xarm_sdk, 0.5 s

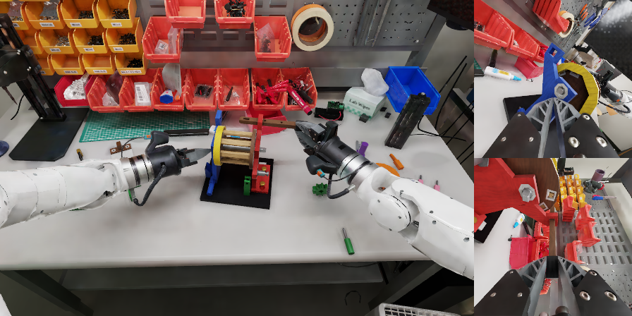R 653 -71 179, 75 66 -3, 3 1 100, 18. L 592 170 121, 58 -80 -16, -59 -55 59, 0. Camera 85 38 672, 67 7 -74, 10 -99 0
right.set_servo_cartesian([653.3, -71.4, 179.1, 91.6, -1.0, 131.5])
right.set_gripper_position(183)
left.set_servo_cartesian([592.5, 169.7, 121.2, 105.2, -52.4, 23.8])
left.set_gripper_position(0)

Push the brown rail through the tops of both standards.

right.set_servo_cartesian([653.7, -61.4, 179.6, 91.7, -1.0, 131.4])
right.set_gripper_position(0)
left.set_servo_cartesian([592.4, 169.7, 121.2, 105.3, -52.4, 23.9])
